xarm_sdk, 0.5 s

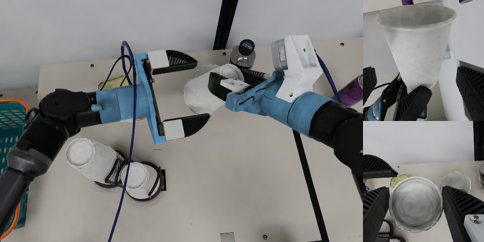R 385 -153 297, 70 47 -54, 25 -87 -43, 62. L 374 -90 279, 18 -96 -23, 97 13 21, 95. Camera 166 -40 720, 32 -3 -95, -11 -99 -1
right.set_servo_cartesian([385.1, -152.7, 297.2, -141.3, -46.3, -14.2])
right.set_gripper_position(553)
left.set_servo_cartesian([374.2, -90.2, 278.6, 138.3, 72.0, 57.4])
left.set_gripper_position(842)

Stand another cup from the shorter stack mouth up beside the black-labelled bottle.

right.set_servo_cartesian([385.4, -153.7, 297.2, -141.0, -46.2, -14.7])
right.set_gripper_position(465)
left.set_servo_cartesian([388.4, -149.8, 260.9, 138.3, 71.9, 56.8])
left.set_gripper_position(819)
